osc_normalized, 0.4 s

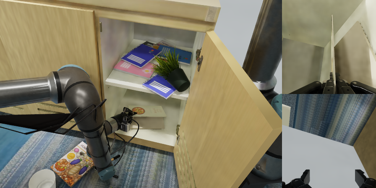R 364 -852 870, 47 -2 -88, 2 100 -1, 88. L 489 -111 188, 66 -71 -26, -35 2 -94, 3. Camera -326 -4 1006, 77 -13 -63, -11 -99 6

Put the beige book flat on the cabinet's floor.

[0.000, 0.000, 0.000, 0.000, 0.000, 0.000, -1.00, 0.002, -0.002, -0.019, 0.000, 0.000, 0.000, 1.00]
